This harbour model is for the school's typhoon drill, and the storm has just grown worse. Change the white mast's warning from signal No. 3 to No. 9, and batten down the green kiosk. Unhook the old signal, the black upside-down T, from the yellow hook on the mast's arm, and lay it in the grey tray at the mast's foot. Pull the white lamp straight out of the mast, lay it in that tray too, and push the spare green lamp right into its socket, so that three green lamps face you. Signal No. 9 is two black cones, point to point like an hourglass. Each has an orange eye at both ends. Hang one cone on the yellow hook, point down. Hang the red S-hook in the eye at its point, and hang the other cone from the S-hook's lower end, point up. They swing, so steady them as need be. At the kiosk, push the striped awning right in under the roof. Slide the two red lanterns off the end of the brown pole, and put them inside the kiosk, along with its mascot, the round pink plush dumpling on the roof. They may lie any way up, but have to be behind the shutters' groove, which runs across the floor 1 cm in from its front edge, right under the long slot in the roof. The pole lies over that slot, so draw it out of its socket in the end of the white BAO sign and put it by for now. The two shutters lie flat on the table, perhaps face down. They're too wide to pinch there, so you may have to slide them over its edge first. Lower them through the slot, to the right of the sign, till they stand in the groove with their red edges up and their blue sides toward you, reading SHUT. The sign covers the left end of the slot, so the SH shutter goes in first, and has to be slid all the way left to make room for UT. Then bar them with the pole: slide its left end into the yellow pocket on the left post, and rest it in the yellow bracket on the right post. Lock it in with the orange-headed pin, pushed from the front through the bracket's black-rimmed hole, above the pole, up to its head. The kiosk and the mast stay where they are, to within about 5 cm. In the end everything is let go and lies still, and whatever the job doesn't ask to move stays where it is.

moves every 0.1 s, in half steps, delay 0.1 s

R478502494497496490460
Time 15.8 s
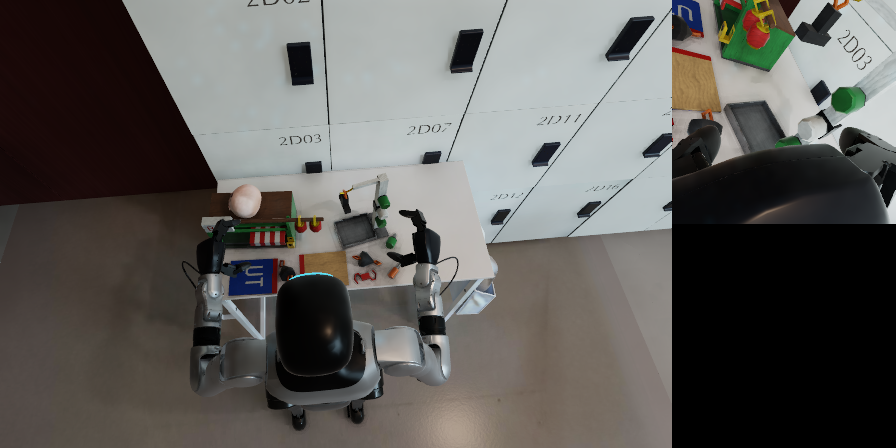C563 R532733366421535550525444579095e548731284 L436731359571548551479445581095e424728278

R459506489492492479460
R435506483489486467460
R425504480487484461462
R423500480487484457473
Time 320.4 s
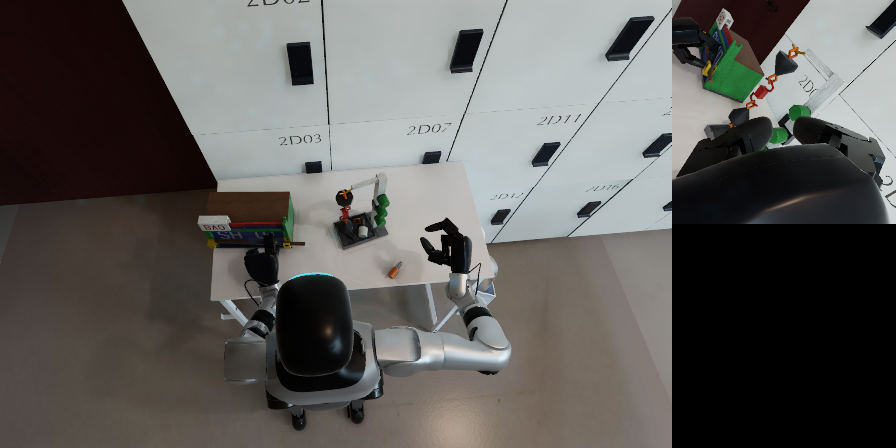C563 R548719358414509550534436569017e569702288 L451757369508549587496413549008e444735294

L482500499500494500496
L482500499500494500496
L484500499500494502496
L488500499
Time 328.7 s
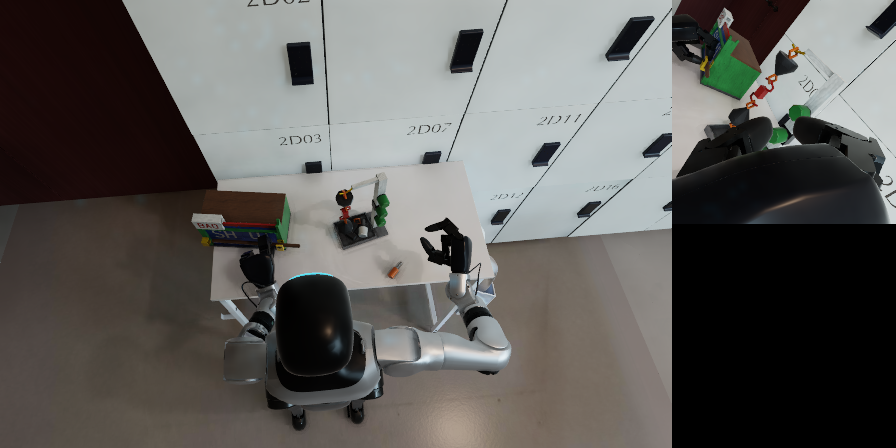C563 R548719358414509550534436569017e569702288 L448757368504549587490414550008e443735293

L496498498
L496498498
L498498498
L496498498
L496498498
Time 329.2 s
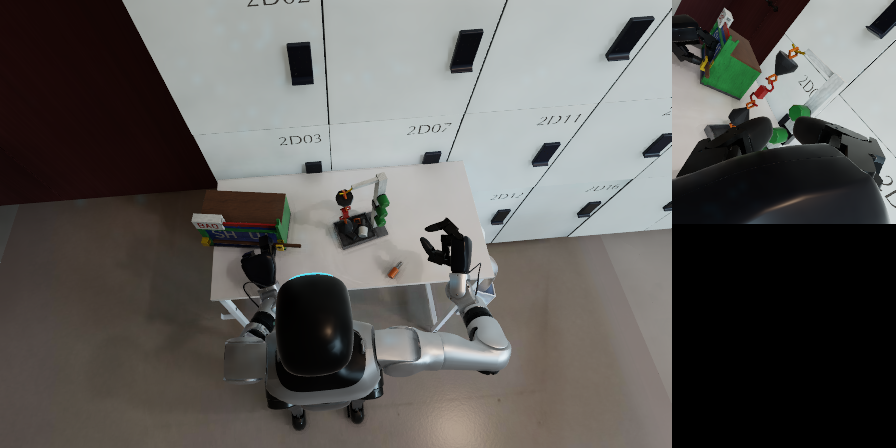C563 R548719358414509550534436569017e569702288 L448757368503550587490414550008e444736293

hold
hold
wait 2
L496498500502500502497
L496496500500498506497
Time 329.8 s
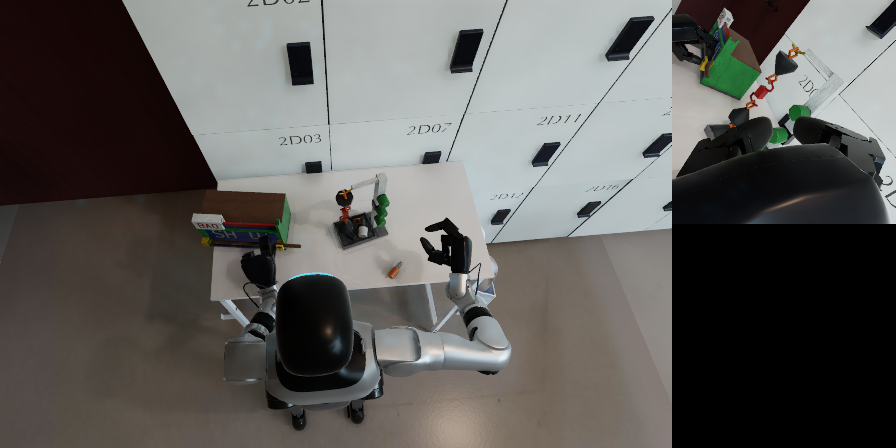C563 R548719358414509550534436569017e569702288 L448757368503549587490413549008e444736293

L496496500499496508497
L496494500499496508497
hold
hold
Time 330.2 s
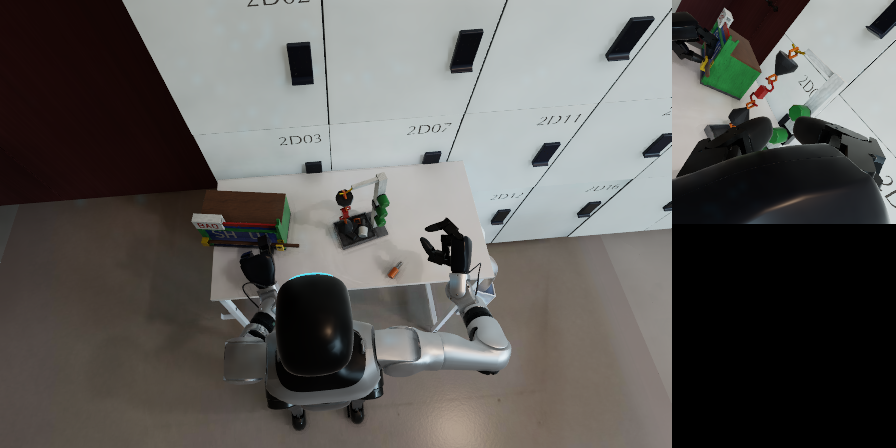C563 R548719358414509550534436569017e569702288 L447756368498549587492413548008e444736292

hold
hold
L502504498
L500506498
L500504498
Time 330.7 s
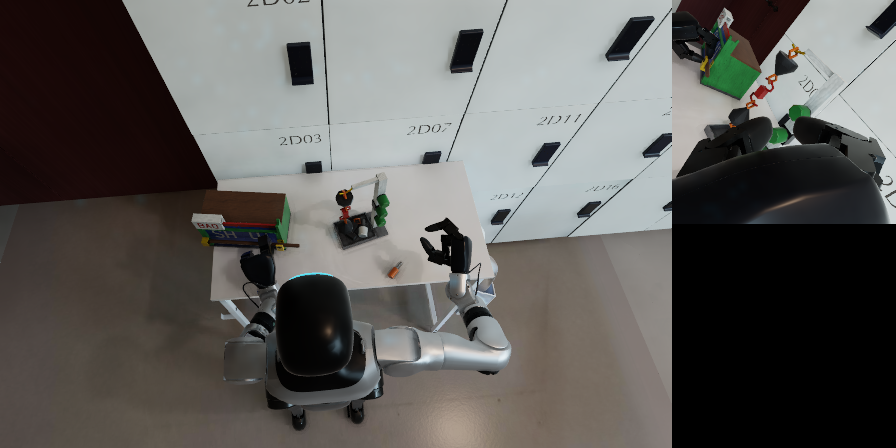C563 R548719358414509550534436569017e569702288 L447756368499549587493413549008e444736292

hold
L496502500
L494502500
L490502501
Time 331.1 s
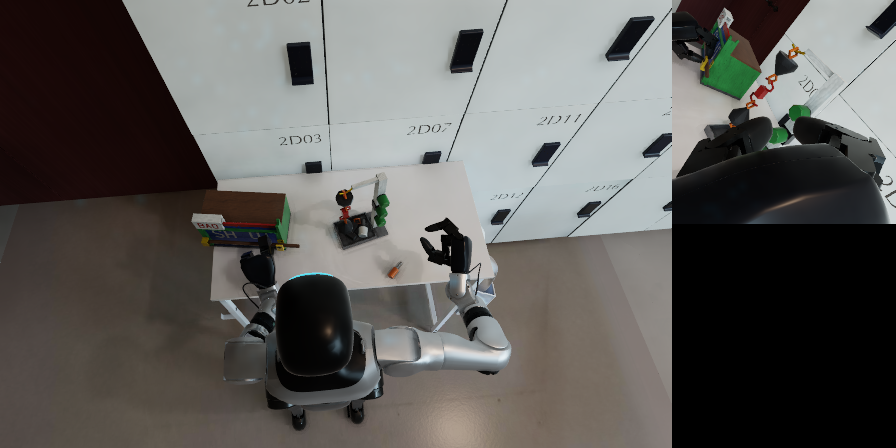C563 R548719358414509550534436569017e569702288 L447756368499549587493413549008e443736292

L488504501
L488504499
L492502499
L492502501
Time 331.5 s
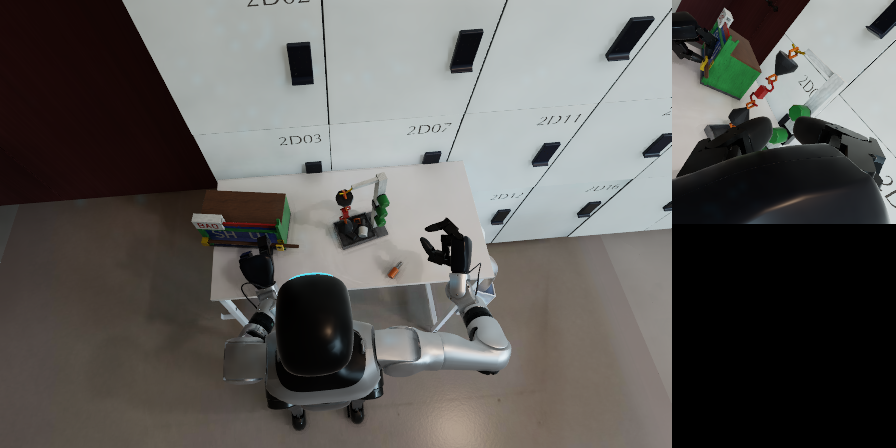C563 R548719358414509550534436569017e569702288 L446756368500549587494413549008e443735292

L492502501
L492502499
L494502500
L496500502
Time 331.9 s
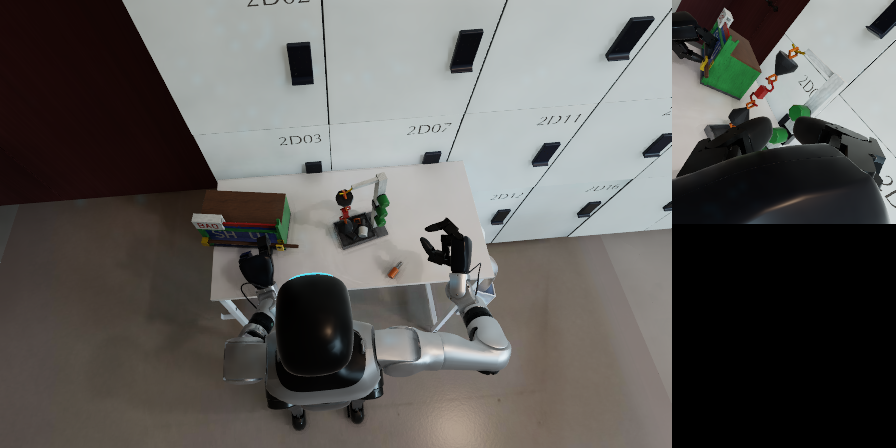C563 R548719358414509550534436569017e569702288 L446756368500549587494413548007e443735292

L496500500
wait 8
L500500500
L504500500
L506500500
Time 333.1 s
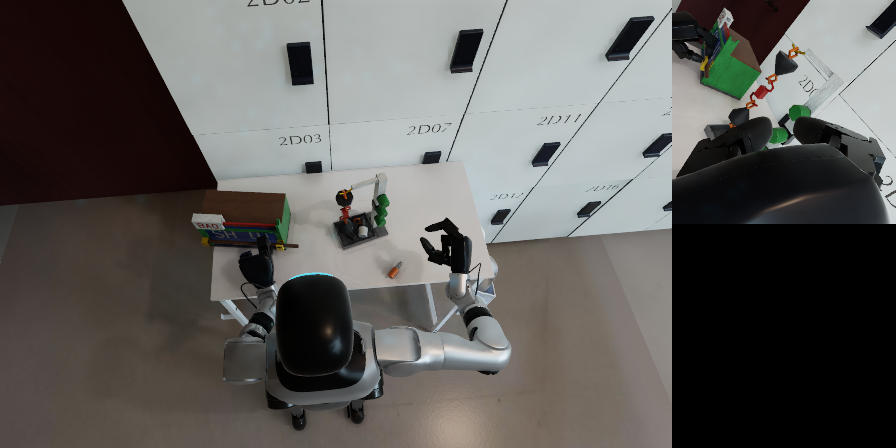C563 R548719358414509550534436569017e569702288 L446756368499549587493413549007e443735292

L508500501
L508500501
L508500501
L508502501498502498498
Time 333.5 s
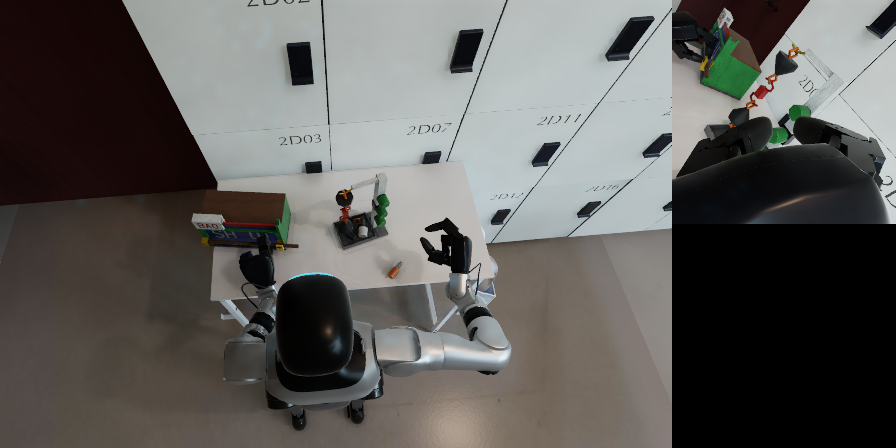C563 R548719358414509550534436569017e569702288 L446756368498549587493413549007e443736292

L508502501498504496498
L508502501498504494498
L508502501498504494498
L506502500500504494498
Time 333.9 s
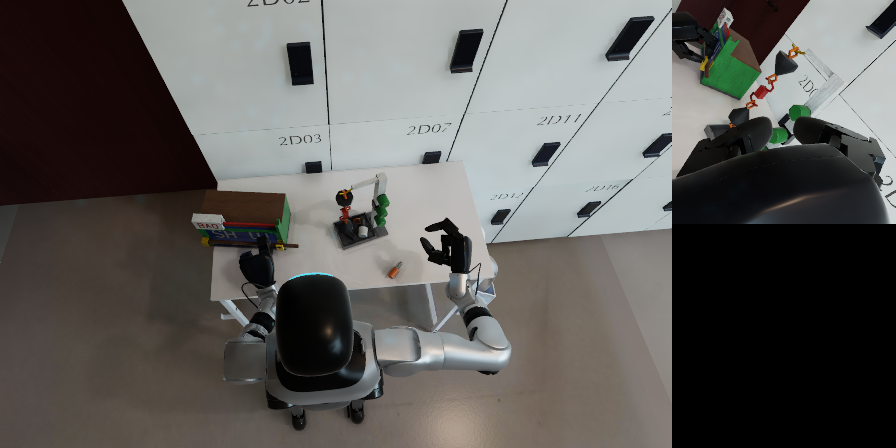C563 R548719358414509550534436569017e569702288 L446756368499550587491413549007e443736292

L506502500
L506500500
L506500500
L504500500
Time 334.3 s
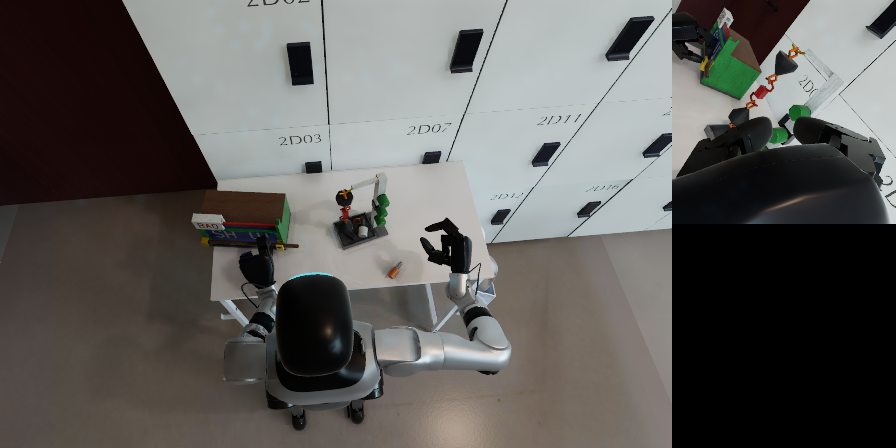C563 R548719358414509550534436569017e569702288 L446757368500549587490414549007e443736292

L504500500
hold
hold
hold
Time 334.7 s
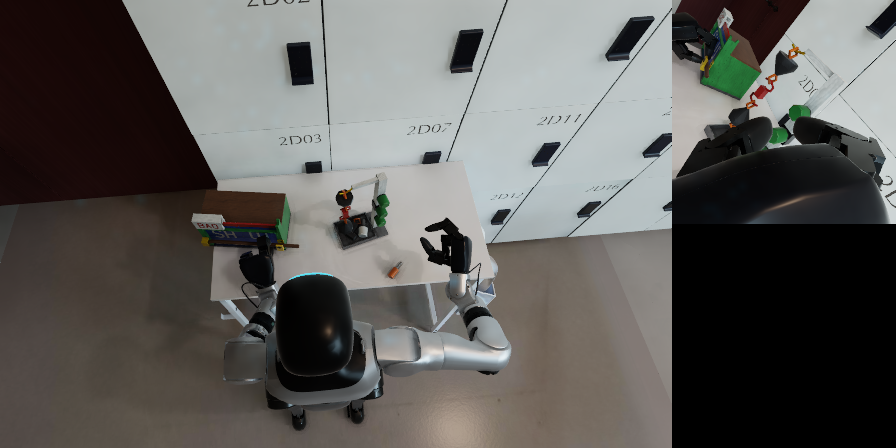C563 R548719358414509550534436569017e569702288 L447757368501549587490414549007e443736292

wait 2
L500498498
L500496496
L500496496
hold
L496498500
L494498500
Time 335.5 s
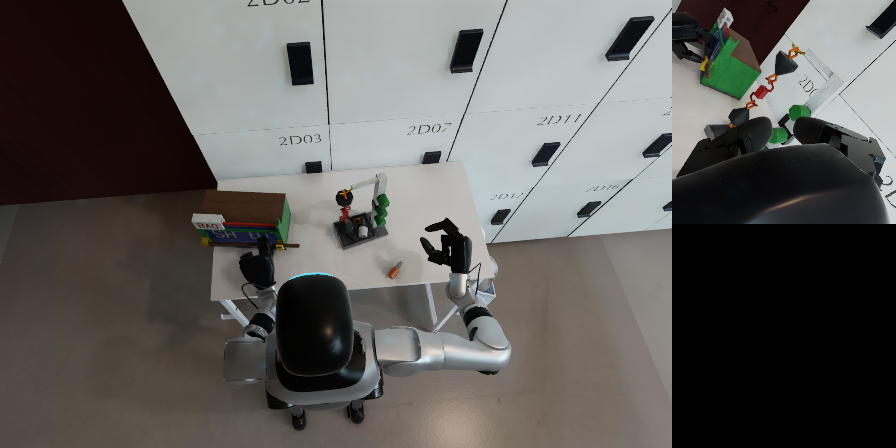C563 R548719358414509550534436569017e569702288 L447756367501550587490414549007e443736292

L492498499
L492500501
L490500501
L488500501
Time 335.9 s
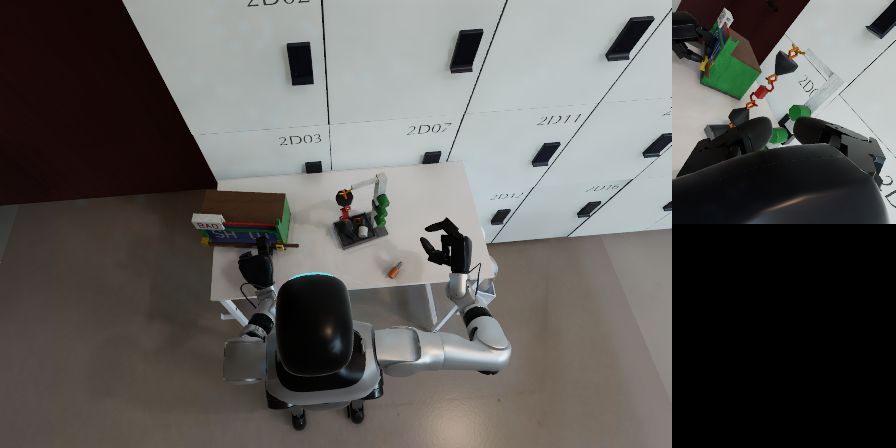C563 R548719358414509550534436569017e569702288 L446757367502550587491414550007e442736292

L490498501
L490498501
L492498501
L492498501
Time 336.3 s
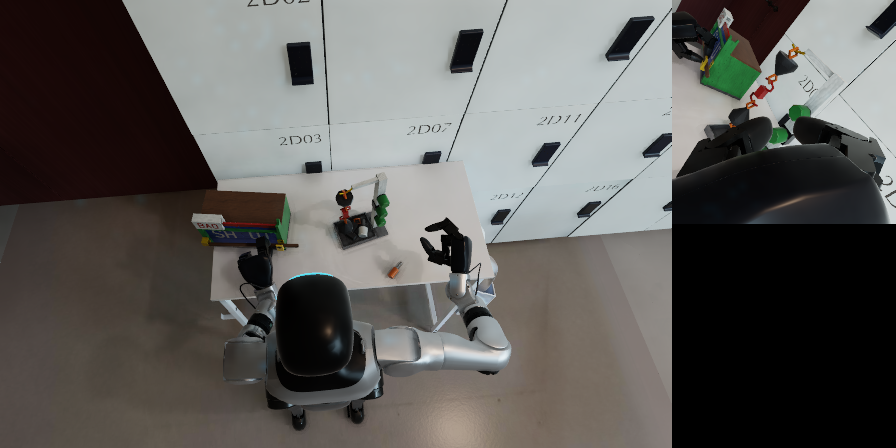C563 R548719358414509550534436569017e569702288 L446756367503549587491414549006e442735292

L490498501
L490498501
L492498501
L492498501
L492498499
L494498500
L494500500
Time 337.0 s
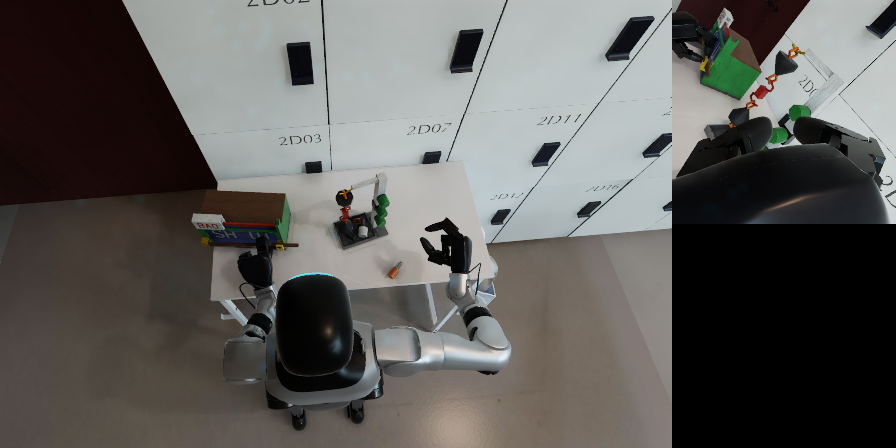C563 R548719358414509550534436569017e569702288 L446756368503549587490413549006e442735292

L494500500
L494502500
L496500500
L496500500
hold
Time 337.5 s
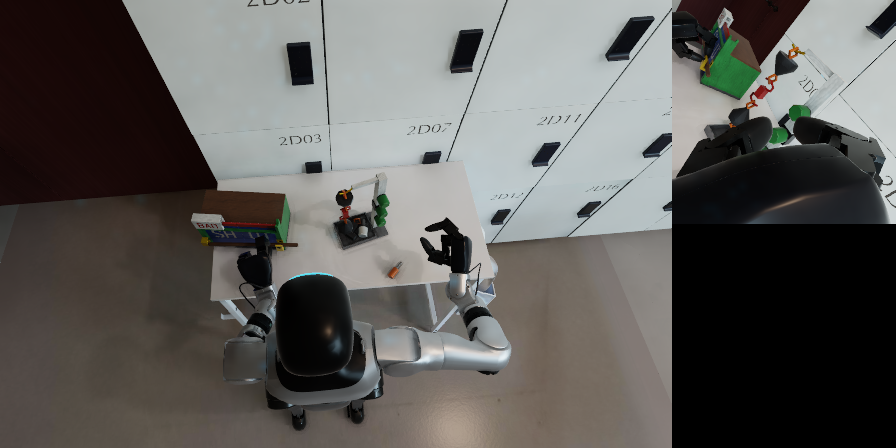C563 R548719358414509550534436569017e569702288 L446756368502549587490414549006e442735292

hold
hold
R474512502492498495514
R445524506487496491514
R441526505485494491512
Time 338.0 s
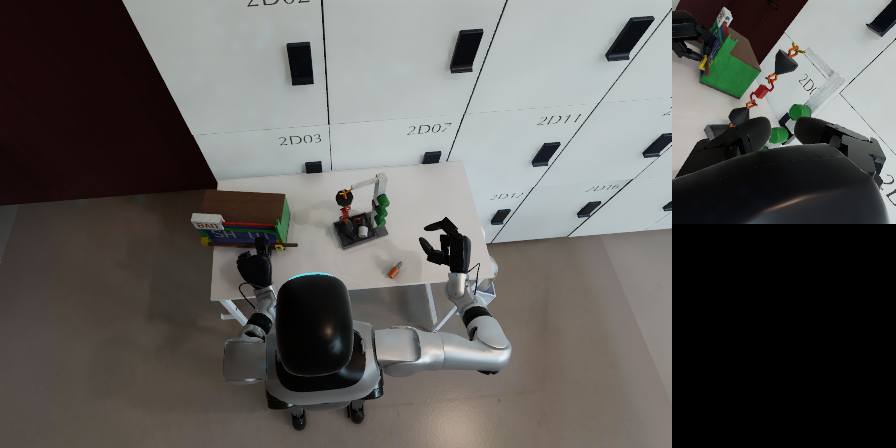C563 R545720359414512550533438571022e569701289 L445756368502549587490413549005e442735292

R437528505485496489509
R431530504483496487507
R421532506481494484506
R446524502485496491506
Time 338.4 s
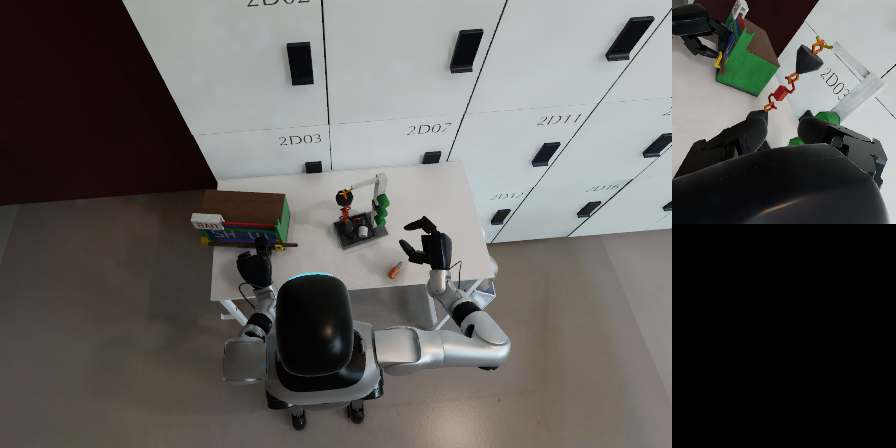C563 R533724360414523546527443578025e569702291 L445756368502549587490413549005e442735292

R444526501485496491505
R436528503485496489505
R419532505483494487505
R446526500487496489505
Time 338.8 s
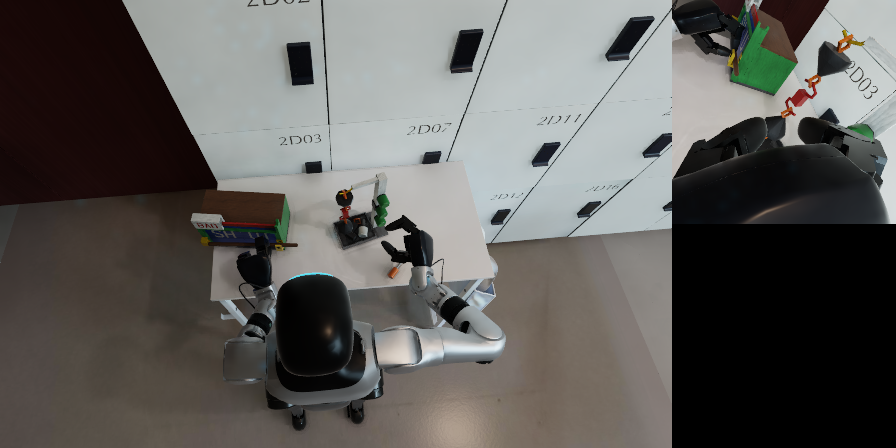C563 R522728361415531542522449583026e567705295 L445756368502549587490413549005e442735292

R446526500487496487505
R436526501487494487505
R419526503485492487505
R446522500489496489505
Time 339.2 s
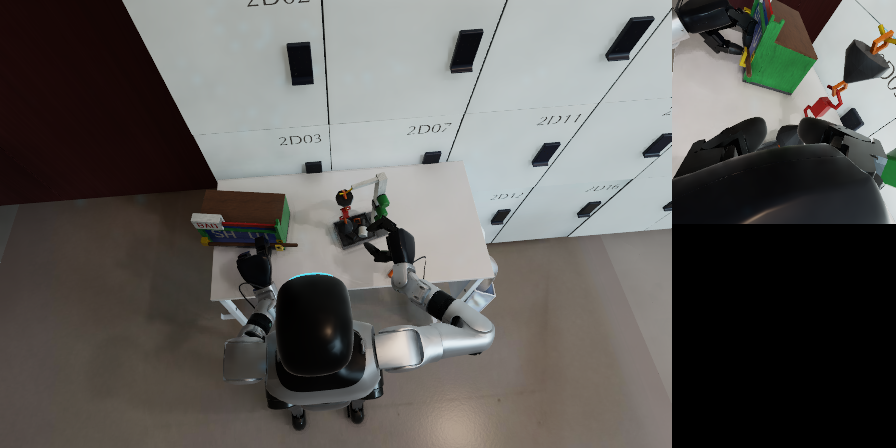C563 R511733362416540536517455588026e564710300 L445756368502549587490413549005e442735292

R446524500489496489505
R436526503489496489505
R421528504487494489505
R450522502491496489505
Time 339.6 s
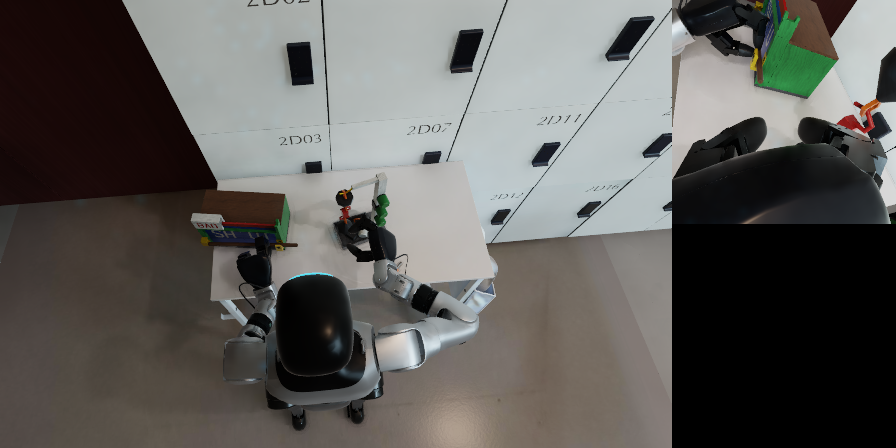C563 R500736363417546531512461591026e558715306 L445756368502549587490413549005e442735292

R452526502491498489505e460528525
R439526505489496489505e447530530
R423526508489496489505
R451520508495496490505
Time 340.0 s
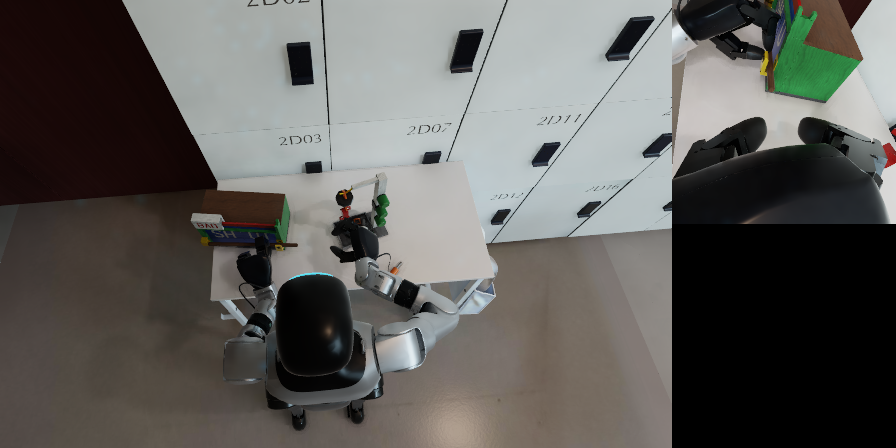C563 R490741364419552526509468594026e550720312 L445756368502549587490413549005e442735292

R453526506493496489505
R441528509491496487505
R427530508487496489505
R452526504491496489505
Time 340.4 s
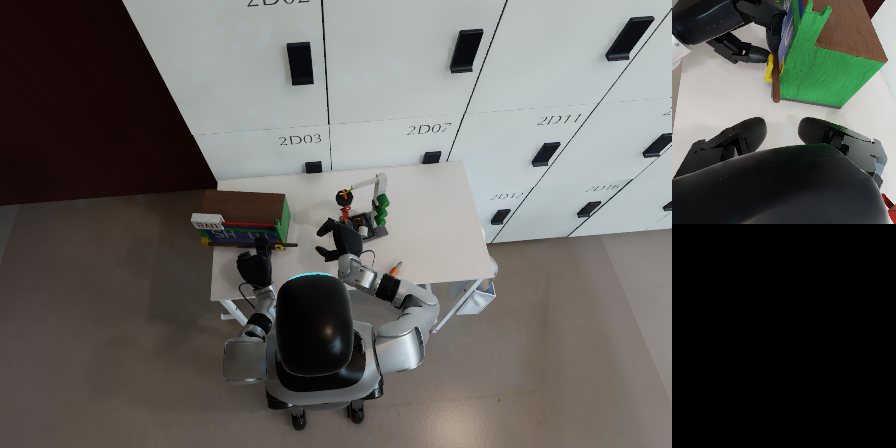C563 R480746366422558521507474596026e540722317 L445756368502549587490413549005e442735292

R462524503491496491505
R460518503493496493505
R458516503492496495505
R466514501494496496505
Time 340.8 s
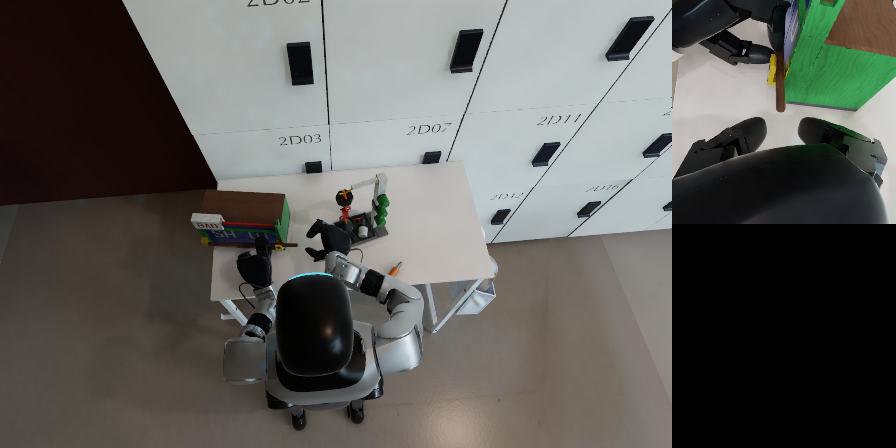C563 R475751367424563517506480598026e533723319 L445756368502549587490413549005e442735292

R470510500496494496505
R470506500498494498505
R472502500498494498505
R472500500500494498505
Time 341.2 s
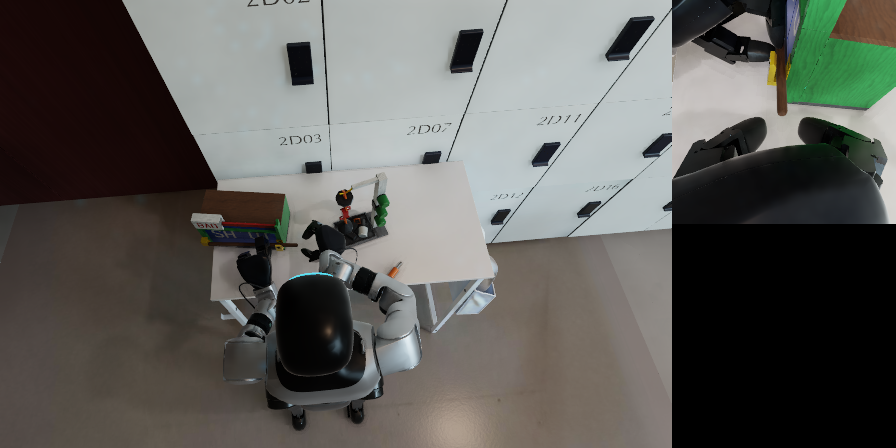C563 R472754367426565515506484599026e528723320 L445756368502549587490413549005e442735292

R472498498500494498505
R472500498500494498505
R476496498502494500505
R482494497502494500505
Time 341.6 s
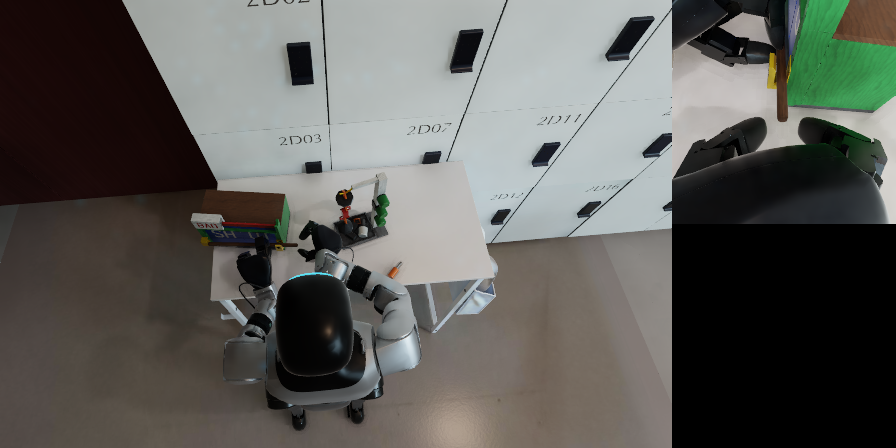C563 R470756368427567513505487599026e526722321 L445756368502549587490413549005e442735292

R482490497504494500505
R482488497504494500505
R484488497504494500505
R484488497504494500505
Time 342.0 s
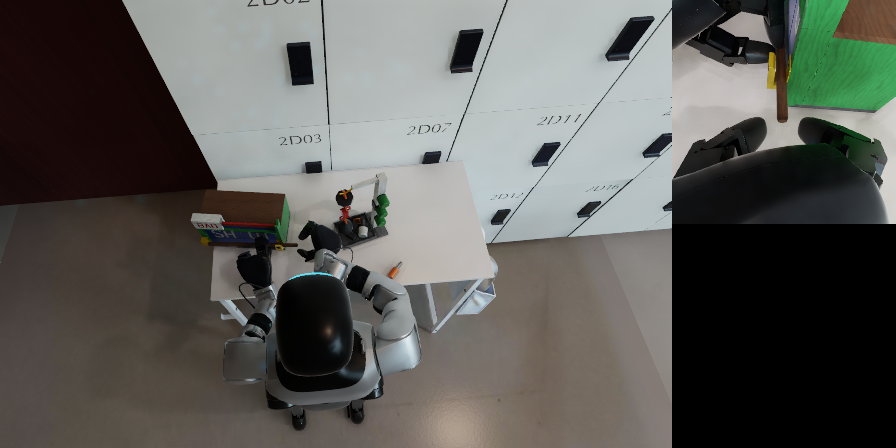C563 R469755368427567513505486599026e525722321 L445756368502549587490413549005e442735292

R486492495504494500505
R492494497504496500505
R496496500502498500505
R498496500502500500505
